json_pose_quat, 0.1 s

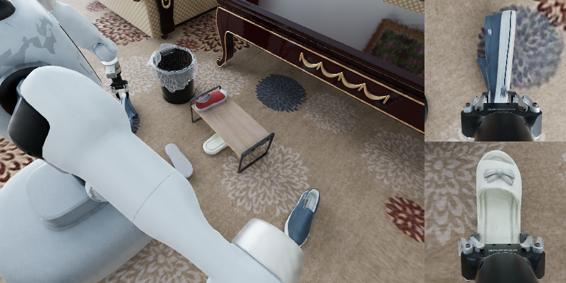R 132 -515 47, 0 28 -96, 100 -5 -1, 81. L 283 491 87, -3 0 -100, -88 47 3, 40. Camera 11 -527 1003, 39 42 -82, 74 -68 1
{"right": {"position": [0.132, -0.515, 0.047], "rotation": [0.104, -0.719, -0.680, -0.099], "gripper": 0.081}, "left": {"position": [0.283, 0.491, 0.087], "rotation": [0.013, 0.515, -0.857, -0.010], "gripper": 0.040}}

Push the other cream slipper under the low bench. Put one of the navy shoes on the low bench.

{"right": {"rotation": [0.104, -0.719, -0.680, -0.100], "gripper": 0.041}, "left": {"position": [0.286, 0.487, 0.089], "rotation": [0.012, 0.515, -0.857, -0.007], "gripper": 0.000}}
